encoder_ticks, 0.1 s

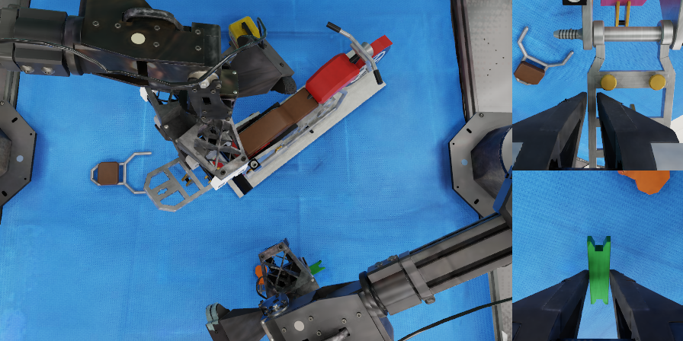R joints 29 32 -6 -2 79 1, -196 -92 50, 16 -21 -96, 88 48 4, 14. L joints 2 14 -4 -10 91 -37, -21 80 178, -17 19 -97, -77 -64 1, 6. Camera -141 5 675, 19 -3 -98, 1 -100 4
2374,2415,1977,2026,2947,2063,14,2066,2210,2005,1940,3079,1630,6

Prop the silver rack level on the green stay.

2361,2385,1915,1906,2974,2191,0,2066,2210,2005,1940,3079,1630,0
